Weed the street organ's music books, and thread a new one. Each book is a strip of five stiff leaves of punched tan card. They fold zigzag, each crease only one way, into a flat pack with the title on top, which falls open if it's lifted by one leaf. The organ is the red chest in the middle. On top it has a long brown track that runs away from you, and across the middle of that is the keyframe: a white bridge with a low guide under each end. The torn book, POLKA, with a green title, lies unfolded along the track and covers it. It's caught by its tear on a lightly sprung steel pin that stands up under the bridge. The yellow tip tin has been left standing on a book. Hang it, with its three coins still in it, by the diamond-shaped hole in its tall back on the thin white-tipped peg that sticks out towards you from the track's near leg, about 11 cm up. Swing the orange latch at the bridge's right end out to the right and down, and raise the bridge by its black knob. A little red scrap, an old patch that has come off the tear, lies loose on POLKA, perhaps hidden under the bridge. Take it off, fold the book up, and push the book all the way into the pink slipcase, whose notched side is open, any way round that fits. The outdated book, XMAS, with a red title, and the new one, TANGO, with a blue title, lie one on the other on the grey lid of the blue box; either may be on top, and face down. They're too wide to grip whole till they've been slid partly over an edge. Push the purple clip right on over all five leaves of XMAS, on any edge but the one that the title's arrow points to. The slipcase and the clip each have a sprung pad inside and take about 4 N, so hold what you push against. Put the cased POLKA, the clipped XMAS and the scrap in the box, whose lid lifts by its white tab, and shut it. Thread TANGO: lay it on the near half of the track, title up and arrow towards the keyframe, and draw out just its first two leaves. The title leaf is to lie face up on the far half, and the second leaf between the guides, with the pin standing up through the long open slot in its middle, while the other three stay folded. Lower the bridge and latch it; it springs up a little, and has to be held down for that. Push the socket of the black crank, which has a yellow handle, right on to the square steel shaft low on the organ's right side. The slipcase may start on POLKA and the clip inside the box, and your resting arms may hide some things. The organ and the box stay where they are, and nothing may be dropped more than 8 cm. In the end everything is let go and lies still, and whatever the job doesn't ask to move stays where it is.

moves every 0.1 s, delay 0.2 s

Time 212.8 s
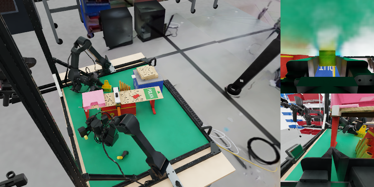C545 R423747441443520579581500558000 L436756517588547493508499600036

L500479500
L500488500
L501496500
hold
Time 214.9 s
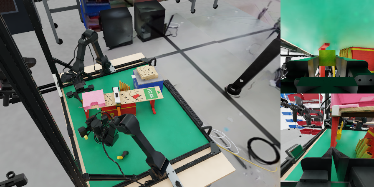C545 R423747441443520579581500558000 L406749474536549421591501542036

L486484455497511498490
L503492469498502500490
L510500484
L507504495
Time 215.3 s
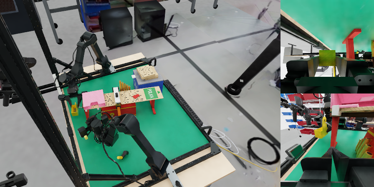C545 R423747441443520579581500558000 L396744458517547413598499519036

L502501498
hold
hold
hold
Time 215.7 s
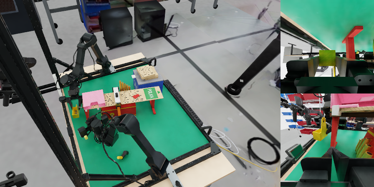C545 R423747441443520579581500558000 L398745456517547413598500519036

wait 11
L503500497
L506499495
L507501497
L507502500
L507504501
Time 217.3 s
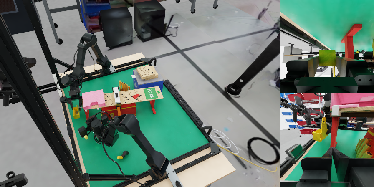C545 R423747441443520579581500558000 L400745454517547413598500519036

L508503501
L507503502
L508504502
L508505502
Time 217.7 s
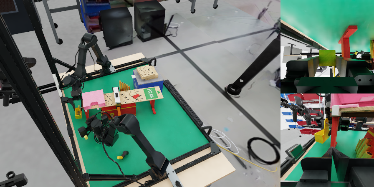C545 R423747441443520579581500558000 L403746455517547413598500519036

L506505501
L503503501
hold
hold
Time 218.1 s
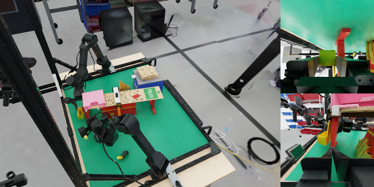C545 R423747441443520579581500558000 L405747455517547413598500519036

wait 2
R509493498498504499500 L500500500500500500514
R517484496497508499500 L500500500500500500512
R529475494495513498500 L499496508500500500510
R537470493494516498500 L498492517
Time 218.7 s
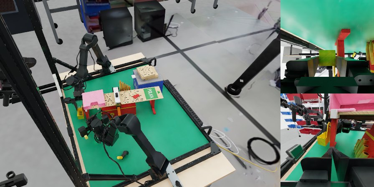C545 R425745441445522581583500556000 L405748455517547413598500519041

R541466492495517498500 L498491521502500500500
R543466491496517498500 L500491519504500501500
R544465491496515498500 L508490520510499502488
R544466490497514499500 L515489522515500503488
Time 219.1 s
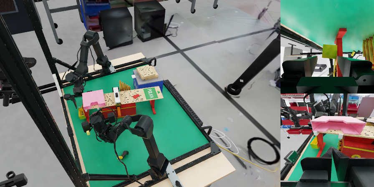C545 R440732437464529589593500537000 L405744461516548414598499518047

R542468491498512500500 L524487524520499504493
R540470492498511500500 L528486526523499505500
R530477493499508500500 L532483524525499507500
R522483495499506500500 L534481523527499507500
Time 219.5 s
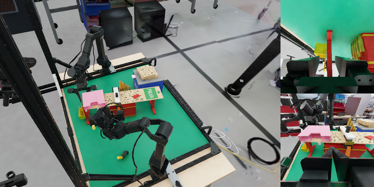C545 R456718433482532593598500519000 L412739470515567427598499519035

R511491498 L537474518527499507500
R504497499 L540469516527499507500
L544462512521503506500
L546457509515507505500
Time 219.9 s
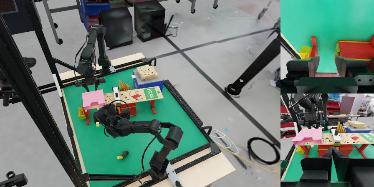C545 R464712432488534593599500513000 L426730478509590457597501522035

L548460495503507501500
L550466482495505499500
L549476469489500496500
L548483463487497496500
